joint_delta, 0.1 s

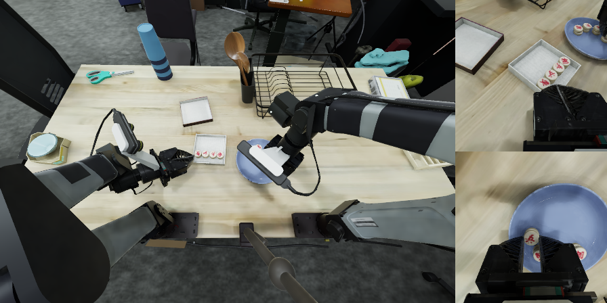R joints 31 90 54 -60 -14 -105, 175 -91 35, -20 16 -97, 70 71 -3, 24. L joints 36 75 20 -40 66 87, 206 181 61, 51 -76 -40, -79 -59 13, 0. Camera 21 65 525, 40 -1 -92, 0 -100 2

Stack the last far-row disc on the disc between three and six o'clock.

R500500500500500500493
